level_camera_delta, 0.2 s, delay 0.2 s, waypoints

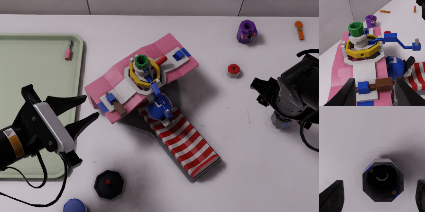R 253 791 365, 14 97 21, 83 0 -55, 64. L -140 667 313, 74 31 59, 58 15 -80, 34. Camera 864, -1 90 43, 100 1 0

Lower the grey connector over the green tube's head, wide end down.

R502516501499499500501 L500500500500501500499
